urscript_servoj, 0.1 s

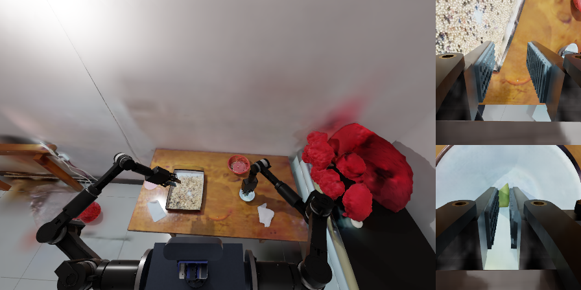R joints -12 64 -55 84 79 15, 520 -282 27, 0 1 -100, 26 -96 -1, 10. L joints -11 33 -92 66 -73 126, 475 186 268, 17 -49 -86, 29 -80 52, 29. Camera -46 -56 1266, 64 -1 -77, 1 -100 2
servoj([-0.2111, 1.1230, -0.9623, 1.4686, 1.3863, 0.2564]) # right
rq_move(226) # right
servoj([-0.1853, 0.5823, -1.6026, 1.1481, -1.2751, 2.1942]) # left
rq_move(166) # left

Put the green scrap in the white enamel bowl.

servoj([-0.2111, 1.1240, -0.9616, 1.4686, 1.3859, 0.2564]) # right
rq_move(236) # right
servoj([-0.1809, 0.5843, -1.6023, 1.1447, -1.2739, 2.1955]) # left
rq_move(163) # left
